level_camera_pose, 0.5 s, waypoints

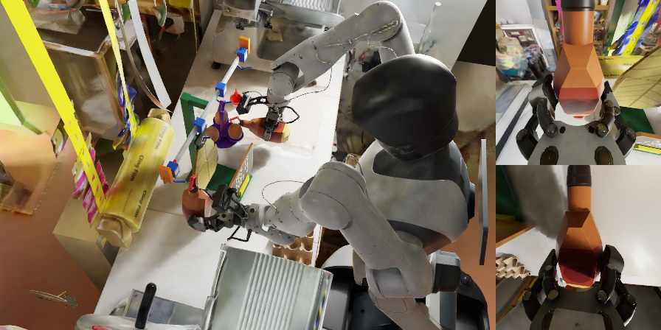R 82 1265 974, -15 99 -7, 29 12 95, 85. L -137 1119 601, -97 6 23, 23 -1 97, 84. Camera 1335, 0 84 55, 100 -1 0
R520816494485599493529512595085 L466780400403506523523499597084

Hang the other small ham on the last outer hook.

R520814494485599493529511595055 L466780400403506523523499597055
